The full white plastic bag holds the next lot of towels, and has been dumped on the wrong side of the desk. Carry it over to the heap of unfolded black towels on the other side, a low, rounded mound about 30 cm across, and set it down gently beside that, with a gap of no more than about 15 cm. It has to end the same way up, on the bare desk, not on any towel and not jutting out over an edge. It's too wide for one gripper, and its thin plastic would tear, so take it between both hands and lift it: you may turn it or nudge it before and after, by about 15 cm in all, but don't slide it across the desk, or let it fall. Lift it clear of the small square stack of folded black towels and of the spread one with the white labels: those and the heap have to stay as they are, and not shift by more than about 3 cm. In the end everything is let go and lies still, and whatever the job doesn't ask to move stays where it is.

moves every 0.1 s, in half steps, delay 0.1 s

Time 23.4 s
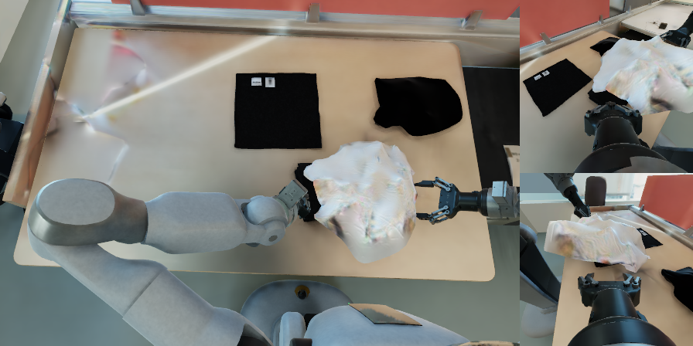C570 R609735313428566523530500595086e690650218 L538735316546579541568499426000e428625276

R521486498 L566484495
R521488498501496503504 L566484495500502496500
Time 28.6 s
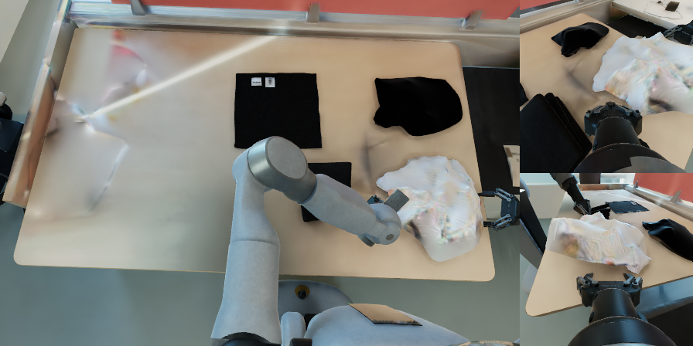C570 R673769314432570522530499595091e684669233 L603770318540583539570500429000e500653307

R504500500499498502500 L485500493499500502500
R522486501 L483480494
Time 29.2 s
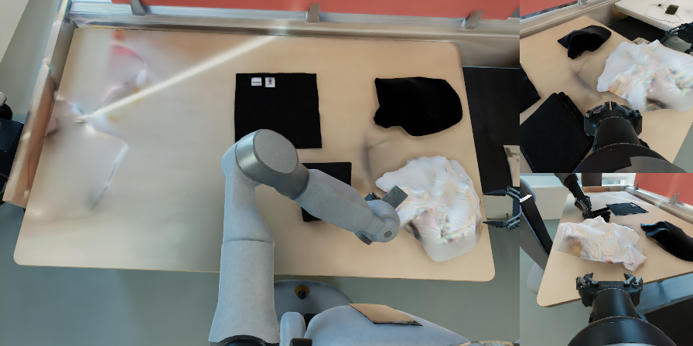C570 R679761313432570521529500596096e685666233 L598760318539584539571500429017e494646308

R519396506 L482402492501502498540
R513404506 L484410493500502500540
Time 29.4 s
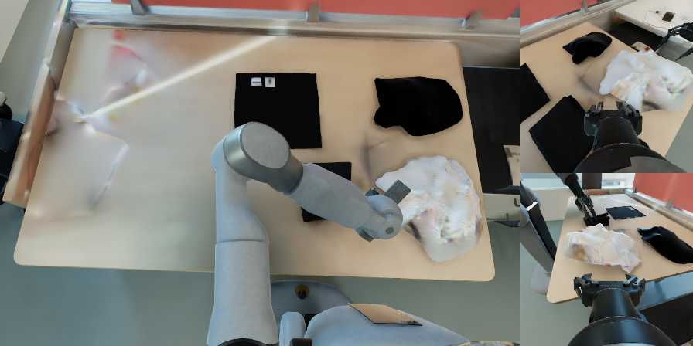C570 R682751312432570521529500596100e686662230 L595750318539583539571500429045e490639308

R511414505 L485418493500502500540
R505450504 L492454494500502500535
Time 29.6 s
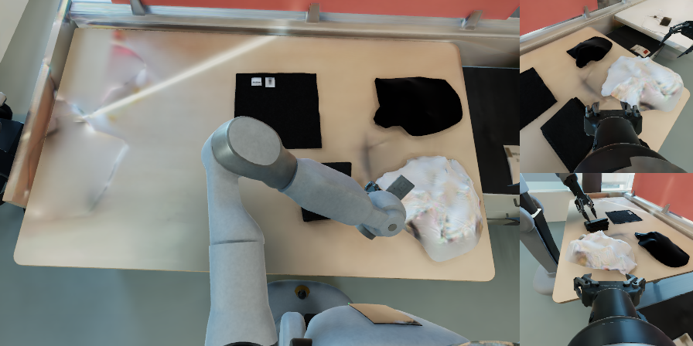C570 R683742313432570521529500596100e688658228 L594741318539583539570500429072e486633308

R499484502 L498486495500502500522e487502499
R496500498 L499502493498502499510e493512501
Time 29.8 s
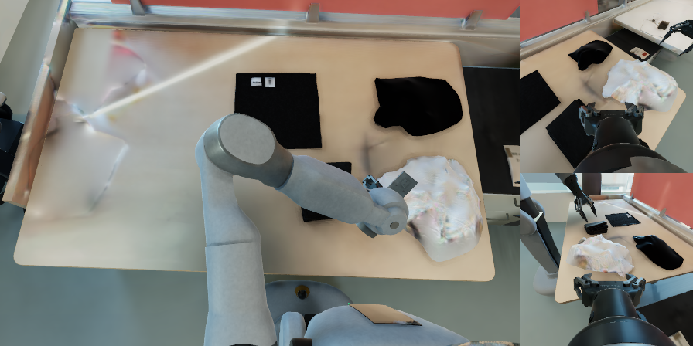C570 R684738313432570522530499596100e688656227 L593737318540583539570500429095e484631307

R497500501 L501502494
R497498501 L501500494
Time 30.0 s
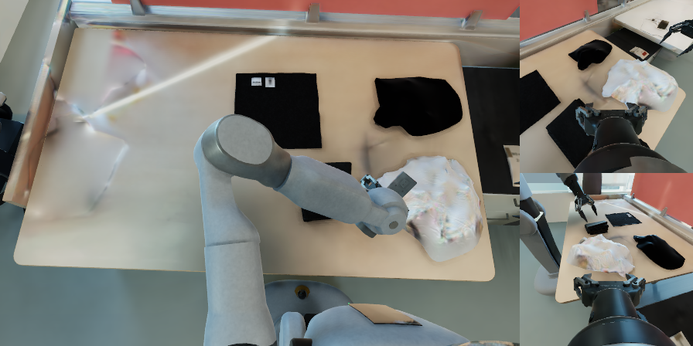C570 R684738313432570521529500596100e688656227 L593737318540583539570500429100e484632307

L501502494
L502502496
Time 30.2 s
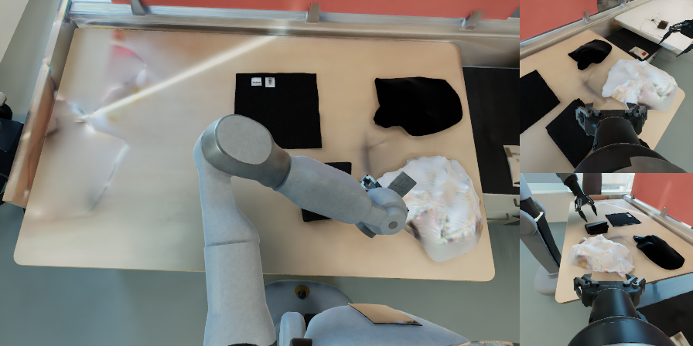C570 R684738313432570521529500596100e688656227 L593737318540583539570500429100e484632307

hold
hold
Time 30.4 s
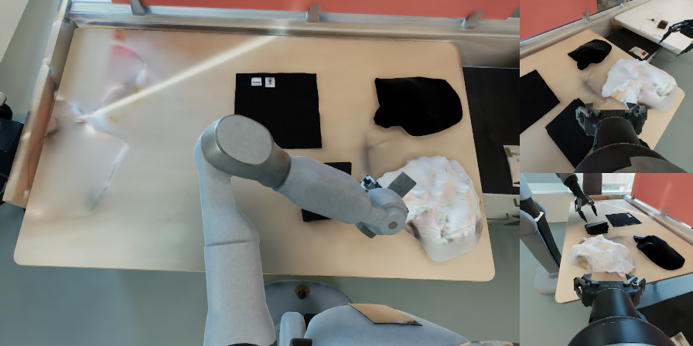C570 R683738313431570521529500596100e688656227 L593737317540583538570499428100e484632307

hold
hold
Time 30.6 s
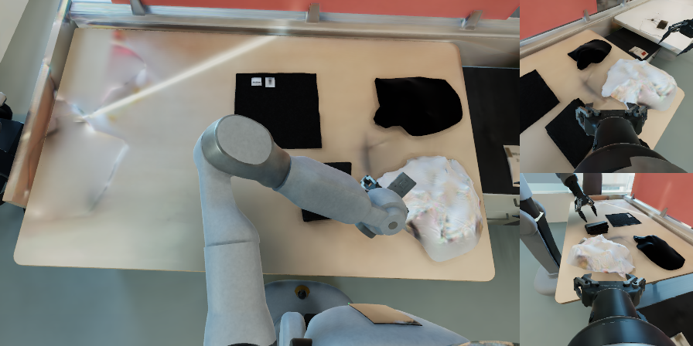C570 R683738313431570521529500596100e688656227 L593737317540583538570499428100e484632307

hold
hold
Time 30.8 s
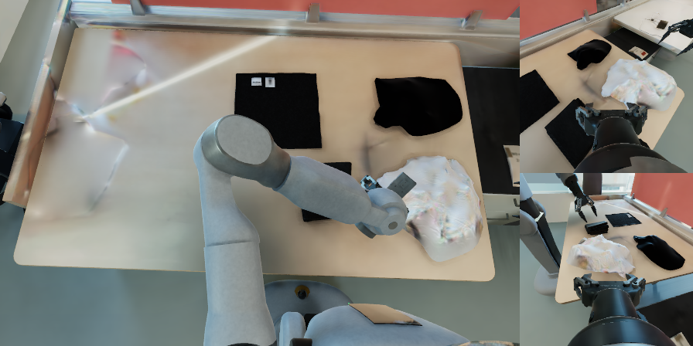C570 R683738313431570521529500596100e688656227 L593737317540583538570499428100e484632307

hold
hold
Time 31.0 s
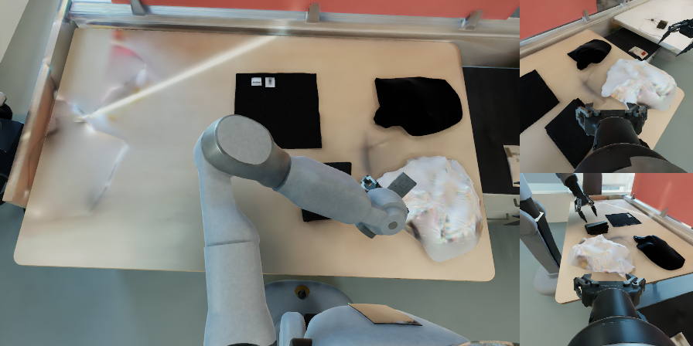C570 R683738313431570521529500596100e688656227 L593737317540583538570499428100e484632307

hold
hold
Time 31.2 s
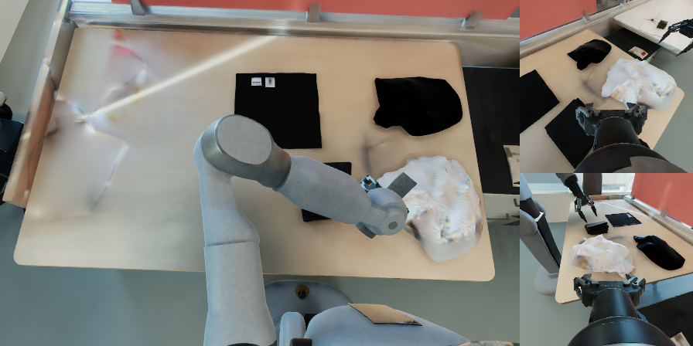C570 R683738313431570521529500596100e688656227 L593737317540583538570499428100e484632307

hold
hold
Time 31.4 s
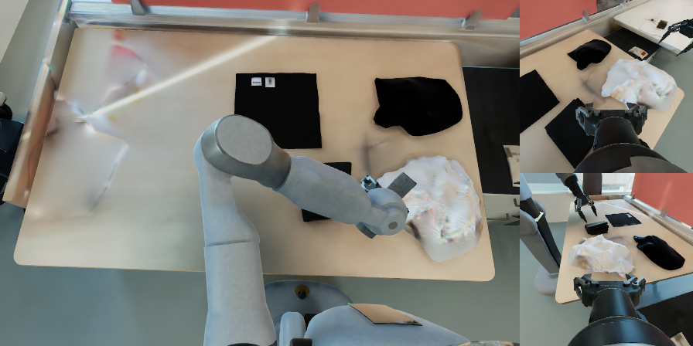C570 R683738313431570521529500596100e688656227 L593737317540583538570499428100e484632307

done
